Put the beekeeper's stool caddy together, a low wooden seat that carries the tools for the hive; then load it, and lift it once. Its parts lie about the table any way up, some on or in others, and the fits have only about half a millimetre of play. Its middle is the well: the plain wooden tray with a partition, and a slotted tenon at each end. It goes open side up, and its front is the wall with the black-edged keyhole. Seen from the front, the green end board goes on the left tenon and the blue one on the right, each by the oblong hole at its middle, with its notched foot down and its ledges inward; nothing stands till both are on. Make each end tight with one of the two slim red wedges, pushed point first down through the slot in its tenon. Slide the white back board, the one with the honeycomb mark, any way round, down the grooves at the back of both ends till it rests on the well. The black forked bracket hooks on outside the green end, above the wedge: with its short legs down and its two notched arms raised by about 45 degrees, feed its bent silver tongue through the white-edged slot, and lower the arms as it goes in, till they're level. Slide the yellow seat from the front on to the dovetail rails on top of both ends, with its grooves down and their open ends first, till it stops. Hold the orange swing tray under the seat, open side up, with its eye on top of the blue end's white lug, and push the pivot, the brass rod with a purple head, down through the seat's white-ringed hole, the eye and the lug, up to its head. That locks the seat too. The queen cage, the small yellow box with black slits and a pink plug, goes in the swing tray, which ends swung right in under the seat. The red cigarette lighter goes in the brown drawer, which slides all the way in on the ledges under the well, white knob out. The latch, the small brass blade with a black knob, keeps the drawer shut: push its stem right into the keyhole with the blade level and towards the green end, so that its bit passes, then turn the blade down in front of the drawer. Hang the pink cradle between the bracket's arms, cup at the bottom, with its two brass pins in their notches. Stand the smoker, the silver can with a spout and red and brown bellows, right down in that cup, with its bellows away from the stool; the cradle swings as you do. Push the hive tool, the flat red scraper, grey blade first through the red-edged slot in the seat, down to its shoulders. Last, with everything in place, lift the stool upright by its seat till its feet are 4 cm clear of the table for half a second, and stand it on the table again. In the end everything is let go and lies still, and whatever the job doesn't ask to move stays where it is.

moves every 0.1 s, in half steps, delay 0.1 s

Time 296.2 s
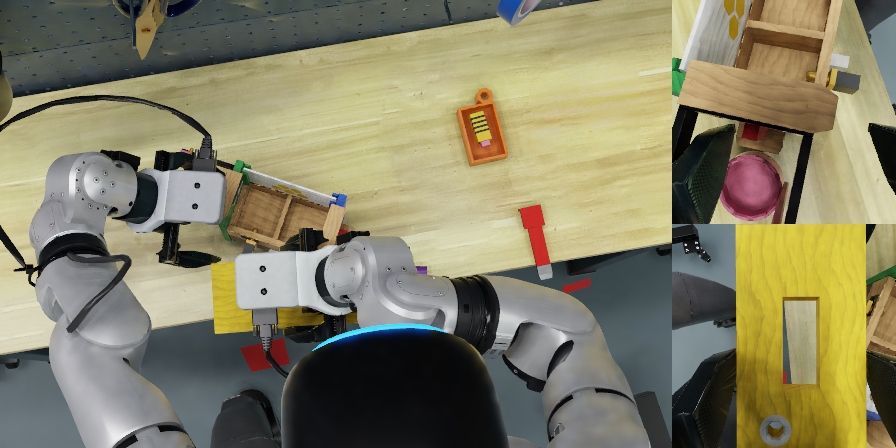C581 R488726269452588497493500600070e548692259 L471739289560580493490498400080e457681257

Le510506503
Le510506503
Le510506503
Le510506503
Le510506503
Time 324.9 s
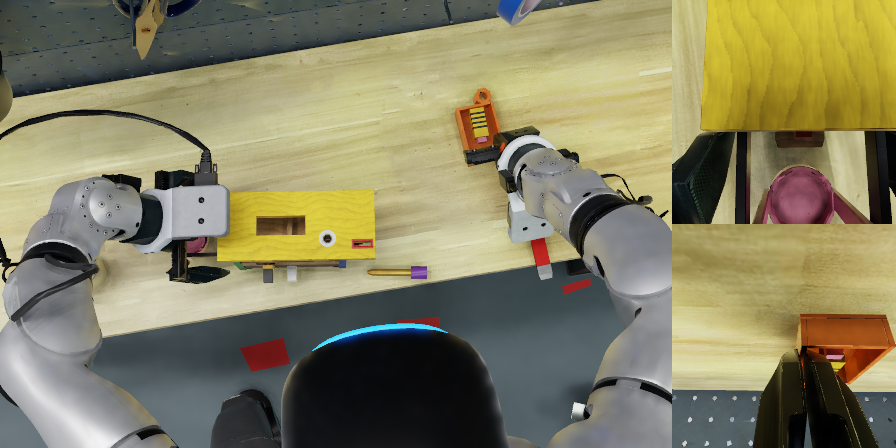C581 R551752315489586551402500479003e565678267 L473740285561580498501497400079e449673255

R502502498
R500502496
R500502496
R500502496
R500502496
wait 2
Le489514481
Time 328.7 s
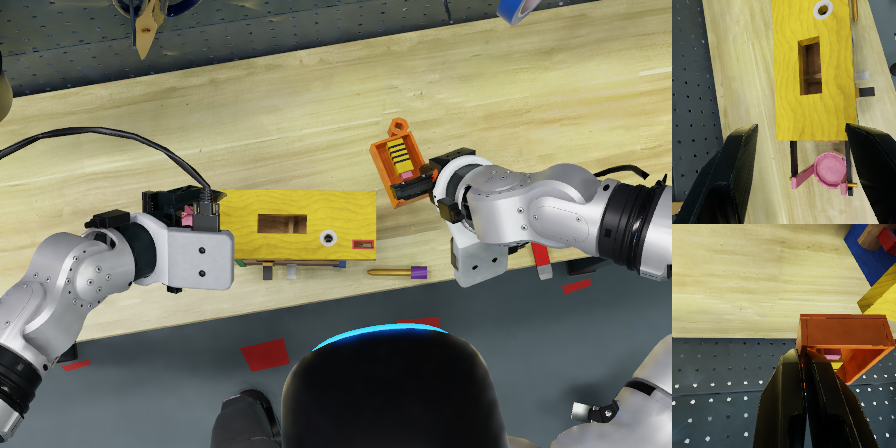C581 R523718295472589536408486463003e573658268 L476713284555576535495545411049e434661231

R437466483501494516498 L516482501522502502500
R437480483501496516498 L516484499524502504493
R431492479501494516498 L520484497530502504494
R429496479499494516498 L520484497530504506500
R454490493503498512498 L524486498534504504494
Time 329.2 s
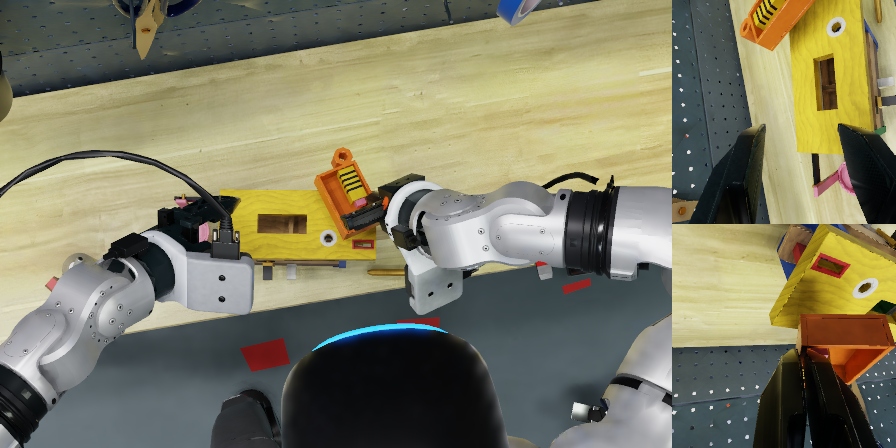C581 R512718289464588531412479458003e569660271 L479710283554570547493559420043e433659228

R477486506505502508498 L526488496540504507494
R485482511506502506498 L531492492546504507500
R483482509506500506498 L533492492548504507500
R483482509506500506498 L535498492548506507500
R483482509505500508498 L535500492548506507500
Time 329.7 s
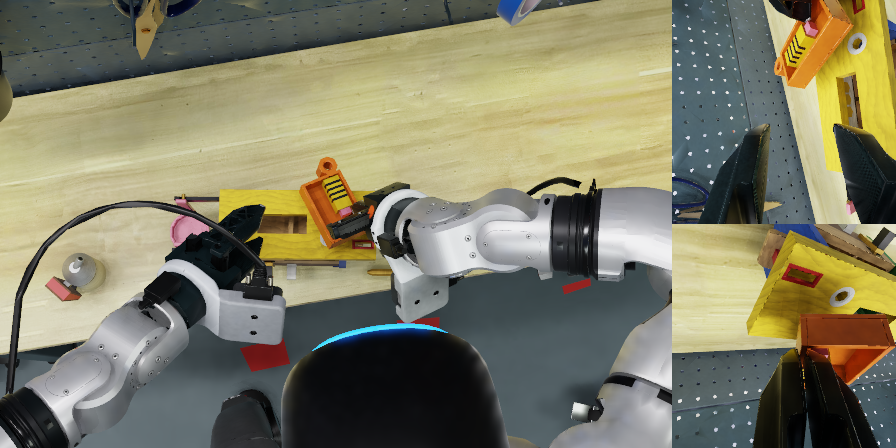C581 R509719288463588530412477458003e567662272 L485709283553555565488580441038e433662227

R487484509504500506498 L533506490546506507500
R492488505 L531508490542504507500
R496494504 L523508492532504506500
L515510493526504506500
L513510493520504503500
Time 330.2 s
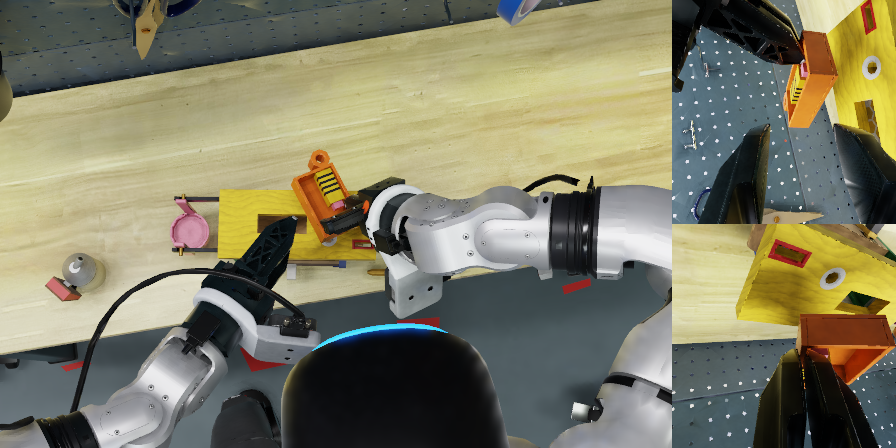C581 R508717289460586532413476457003e567661272 L491711283553537577483593467038e435673226

L515512491518504503500
L515512491516502503500
L515512491516502503500
L515512491514504501500
L511508491508504501500
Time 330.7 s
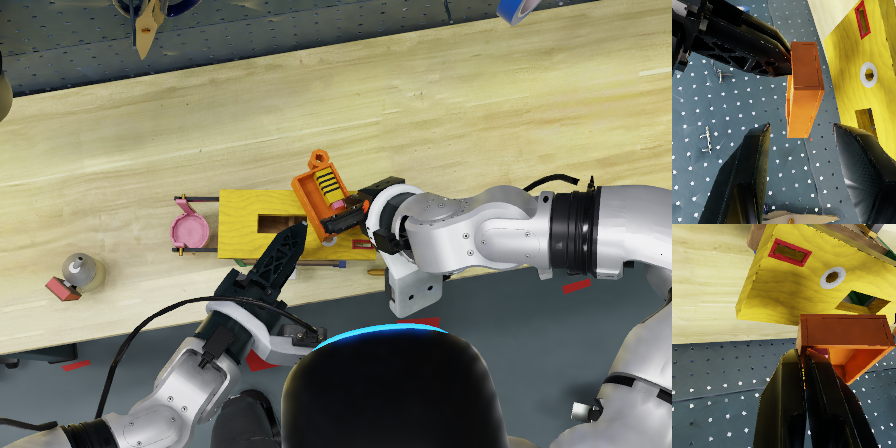C581 R507717289460586532413476457003e567661272 L494714283553527581480596480038e437679226

L507504490
L507500490
L507500490
L507500490
L507500490
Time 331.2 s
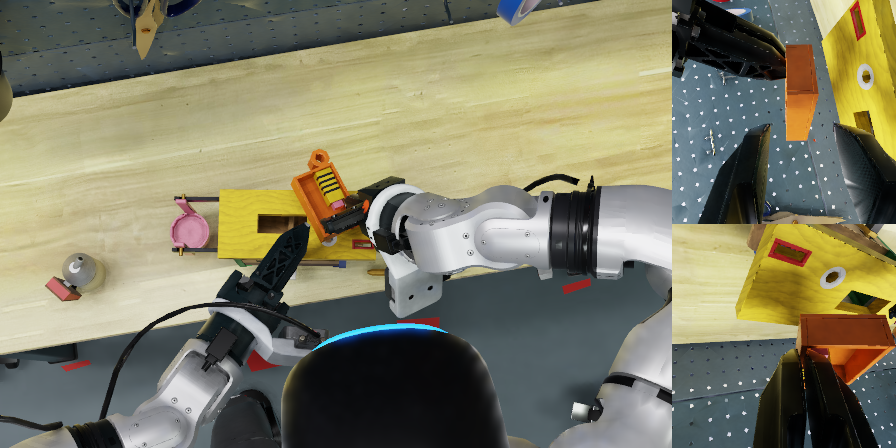C581 R507717289460586532413476457003e567661272 L494715282553527581480596482038e438680226

L505498492
L504498496
L502498498
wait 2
L504502504502500500495
L507504509502498500495
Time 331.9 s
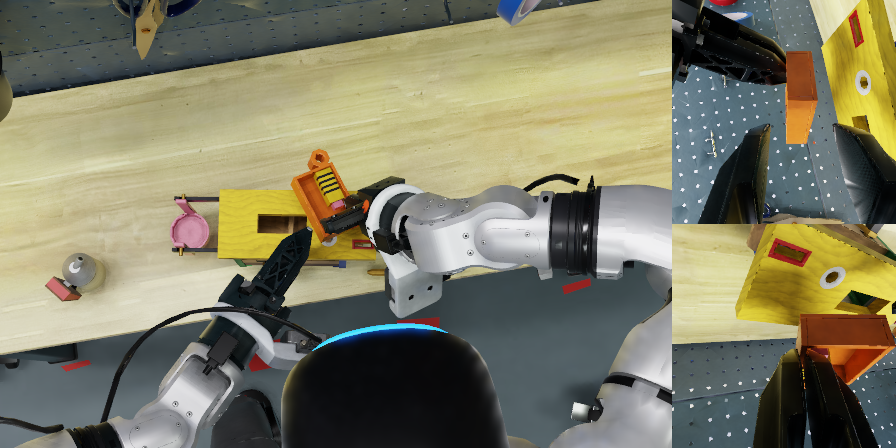C581 R507717289460586532413476457003e567661272 L494715282554526580480596482037e438680225

L507506515
L505506516
L505506518
L507506517
L503504512
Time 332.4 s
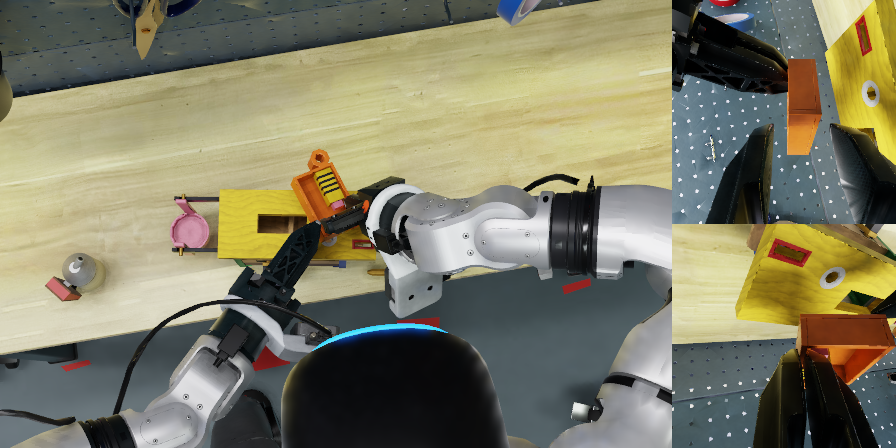C581 R507717289460586532413476457003e567661272 L497715284554525581481597483033e439683227

L503504512
L505504514
L507506519
L507506519
L503506514
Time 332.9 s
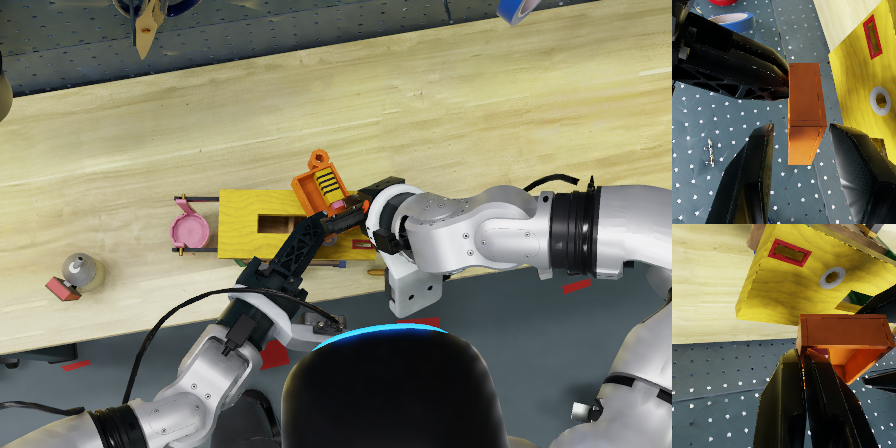C581 R507717289460586532413476457003e567661272 L498716286553525581481597483033e441685228

L499504510
L498502506
L498500506502498500467
L500498506502498500467
L500498506502498500481
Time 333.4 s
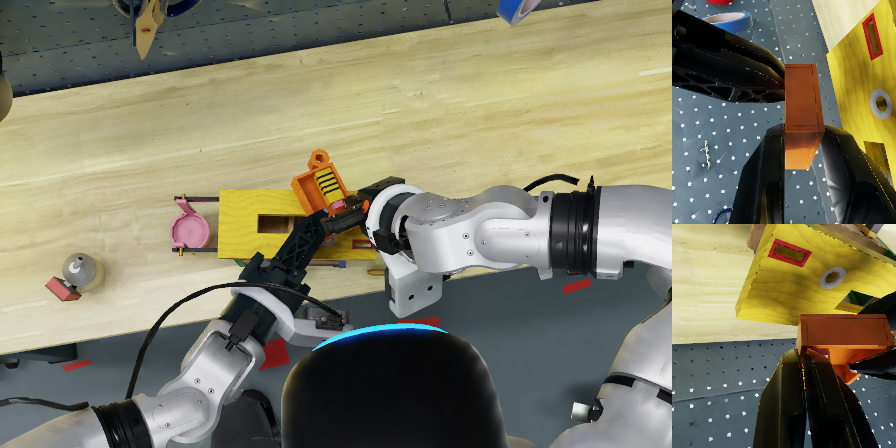C581 R508717289460586532413476457003e567661272 L499717287553525581481597483019e441685229

L500500504500500502483
L498500504500500502483
L498500502500500500483
hold
hold
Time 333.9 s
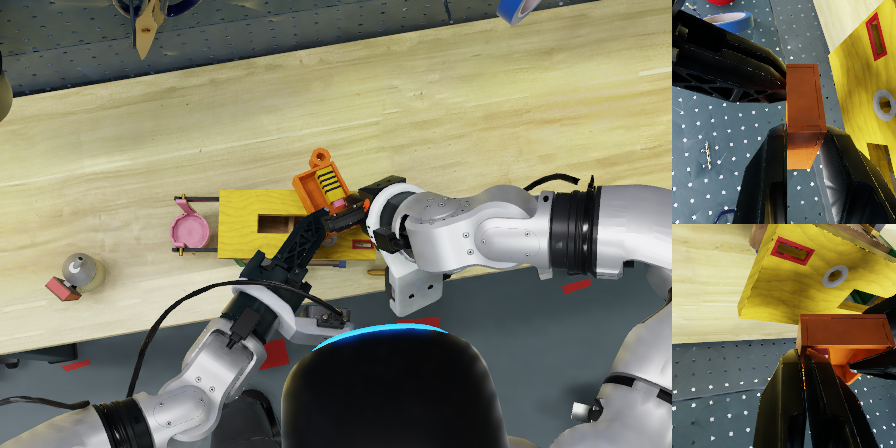C581 R508717289461586533413476458003e567661272 L499717288553525581480597483018e442685229

hold
hold
R498500498500500500514
R498500498500500500511
R500500500500500500508
R504502506
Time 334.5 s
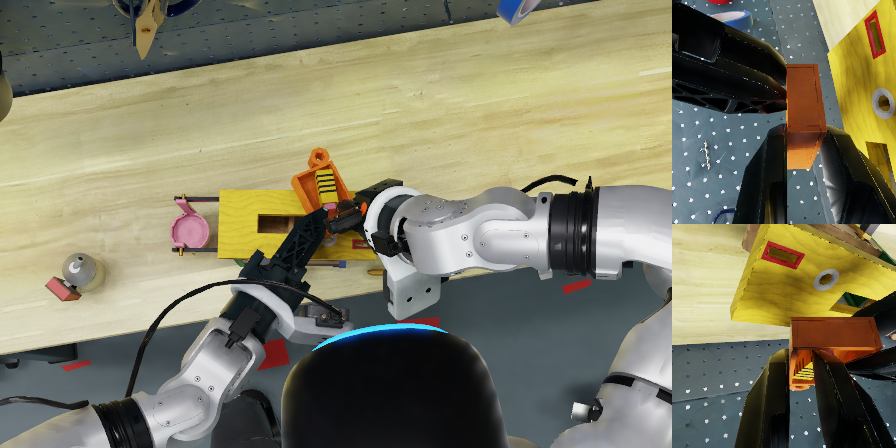C581 R507716288460586531413475456013e567662272 L498717288553525581480597483018e442685229

R506502506
R504502504
hold
hold
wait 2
R511482493 L499468480502510496490
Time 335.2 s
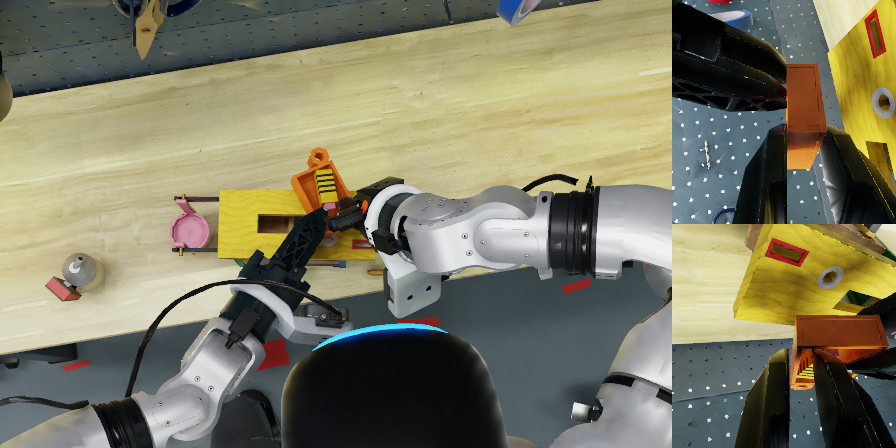C581 R507717289460586532413476457013e567661272 L498717288553525581480597483018e441684229

R519462485498502502500 L497438458503520492490
R522462479488512505500 L495432435503530486490
R533478488482528505500 L499442426503536480490
R539498509486530497500 L504462446505526482490
R554512528486540493504 L508488440505530480490
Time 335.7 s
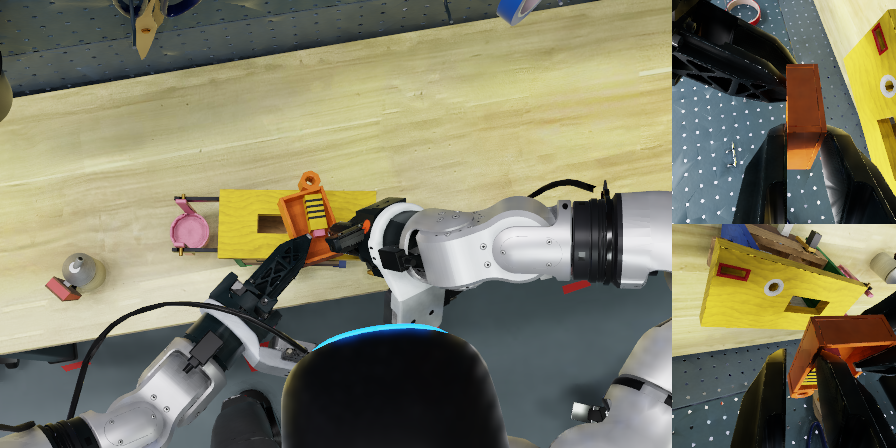C581 R504708279449584520418460460016e570659270 L494708278565522572481597487018e435673225

R563522541485550489500 L507508428506534476490
R563522545491548487500 L507510432503532482490
R562522555495548486500 L505530436501530484490
R568522565495554484500 L503550434499530486490
R573524569493558483500 L501566426497532486490
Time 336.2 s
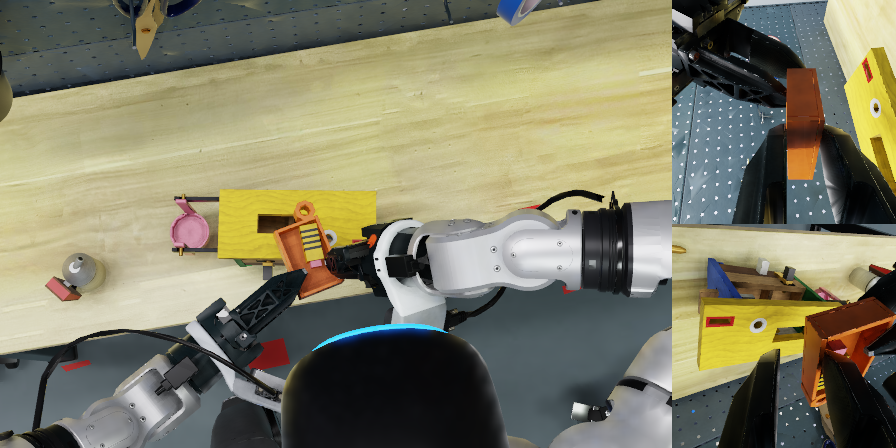C581 R505710273447584509417451473023e572660269 L494710272577510563489599497018e434671224

R573522577495562486514 L497580424493530489490
R574520588499564486500 L491596423488526495490
R570516589501564486494 L487608425484524499490
R500500500500500500500 L500500500500500500490
R500500500500500500506 L500500500500500500490
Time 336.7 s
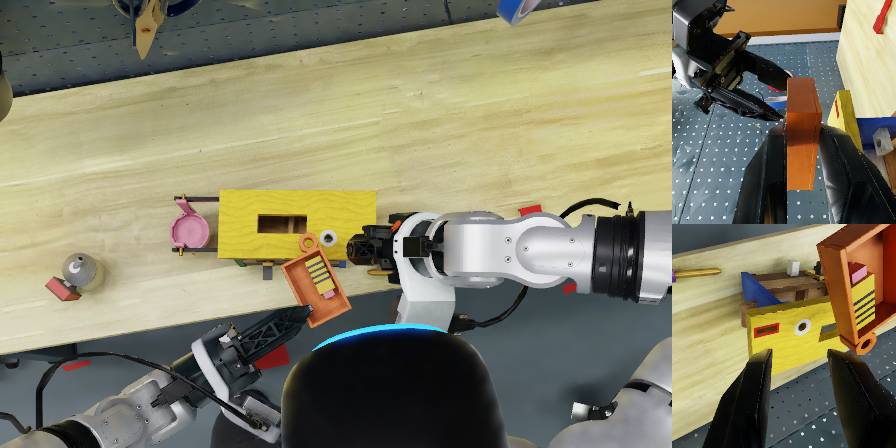C581 R512714278455588514411455499029e575662267 L496720264586500551499600502018e437679225

R478502472498484502512 L501464516504496498490
R507504511502504496508 L506498500
R504502504
hold
hold
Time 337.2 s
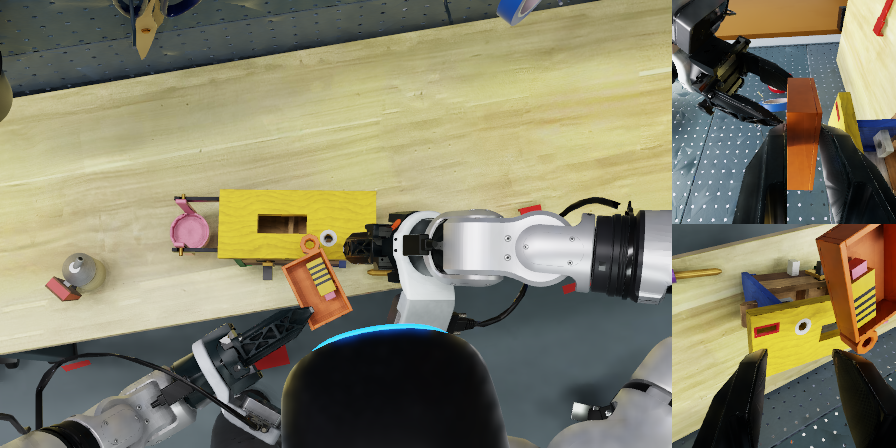C581 R510714277454588511411454496038e574662267 L496717265586499551499600504018e437679225

hold
hold
hold
hold
hold
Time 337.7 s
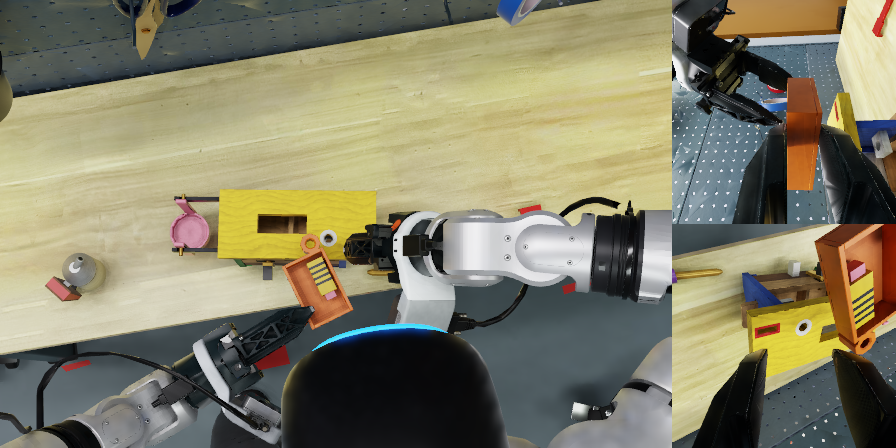C581 R510714276454588511411454496038e575662266 L496718265586499552500600503018e437679225

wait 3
R505496492499500518500
R511494485498498534500
R513490485499498544500
R507484486501498548500
R503486492501500548500 L500492506502500498490
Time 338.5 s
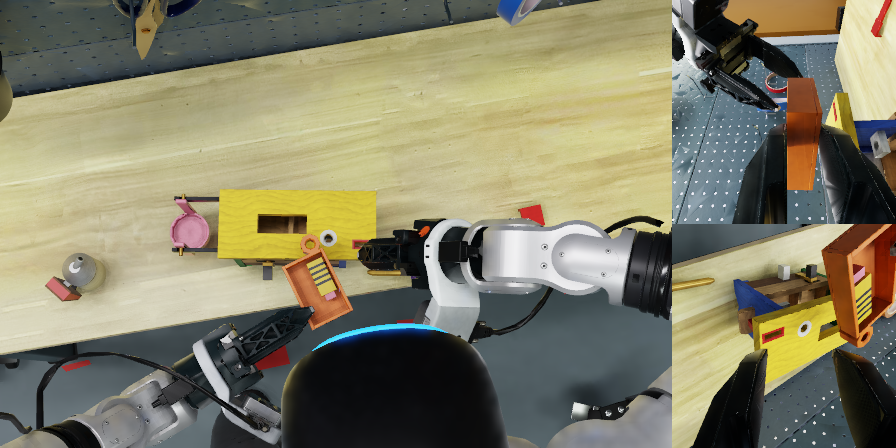C581 R513714275439579510421439498038e581662261 L496718265586499552500600503018e437679225

R500488498501500546500 L501486514502502498490
R496490502501500546500 L501484516502504498490
R498492502501502544500 L501484516500506498490
R498494502501504544500 L501486514
R496494502501504546500 L501488514498506500490
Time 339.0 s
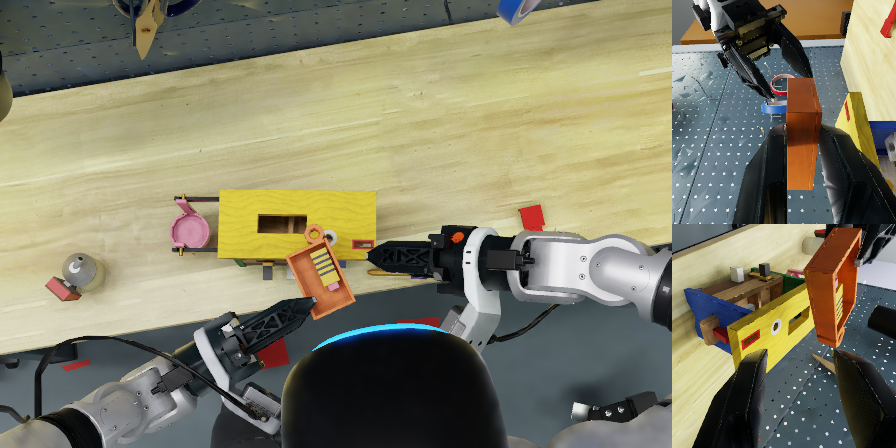C581 R514712274415551512448414500038e585664255 L497715268587497549502600503018e437679227

R494494502501502546500 L499490514
R494496502499502544500 L499488514500506500490
R496500502500502528500 L497492510
R496502500498502528500 L497492512500504500490
R496500498498502534500 L497490514500504500490
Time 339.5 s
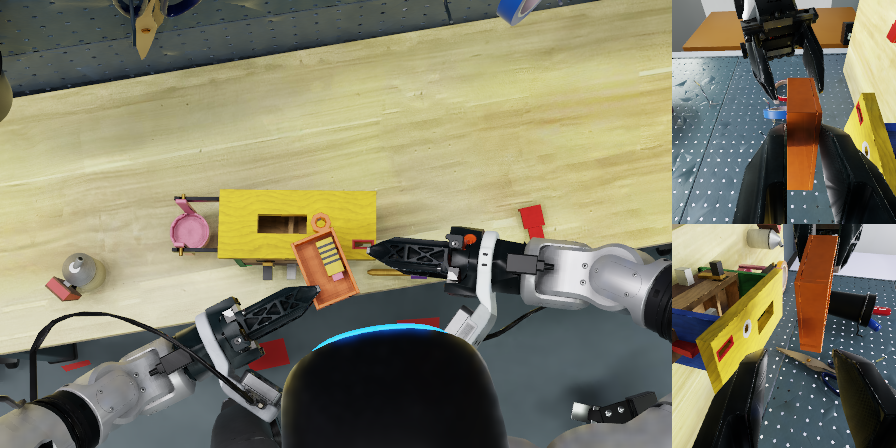C581 R512712275405527514473404499038e584670254 L498713270589497545502600502018e437678229

R492502497497502542500 L497492512
R494502498497504544500 L497496508
R498502498498502528500 L496498506
R504504496497502512500 L496498506
R504502496 L498496506
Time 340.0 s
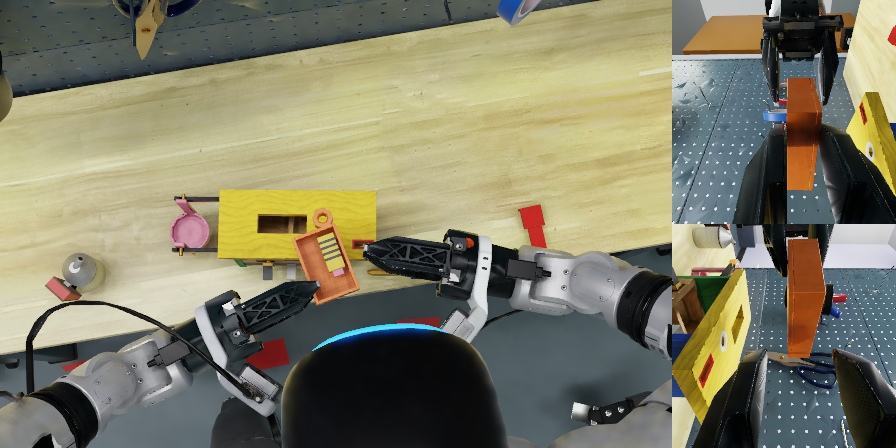C581 R510712276401502516498400500038e580678253 L498713271590497543502600501018e437677230

R500502494 L498496506
R500502494 L498496504
R500504494
R500502494
hold
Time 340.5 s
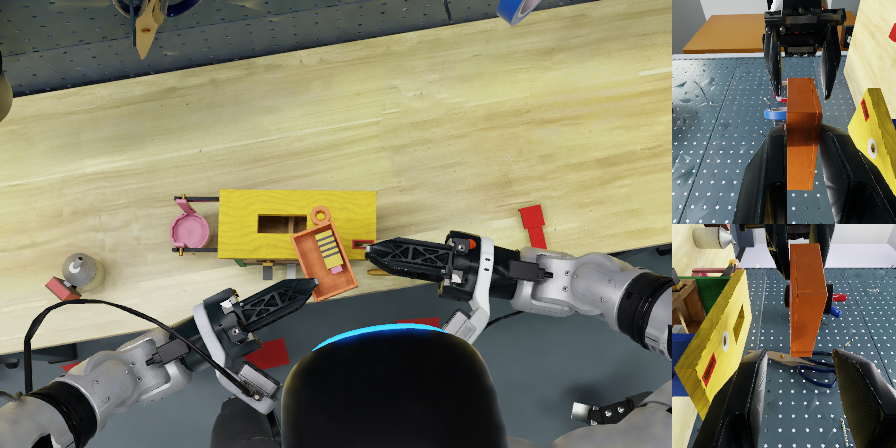C581 R510712276401501516499400501038e580678253 L497712271590497544502600502018e437677230

hold
hold
hold
R496498502502500500496
R490498505
R485496507
